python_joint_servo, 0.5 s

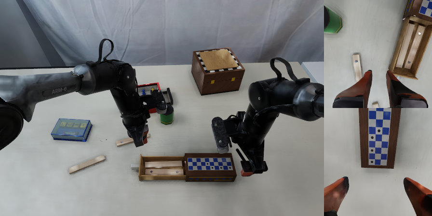R joints 15 83 -43 1 56 -75, 214 -238 88, 0 0 -100, 100 -2 0, 91. L joints -30 115 -83 -12 61 47, 291 25 79, -5 -15 -99, -98 -18 8, 23. Camera -75 -37 592, 68 0 -73, -3 -100 -3
right.servo_j([0.262, 1.451, -0.750, 0.019, 0.972, -1.312])
right.gripper.move(0.091)
left.servo_j([-0.518, 2.011, -1.445, -0.217, 1.064, 0.826])
left.gripper.move(0.023)

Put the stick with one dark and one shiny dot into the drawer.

right.gripper.move(0.092)
left.servo_j([-0.476, 2.073, -1.525, -0.088, 1.116, 0.712])
left.gripper.move(0.034)
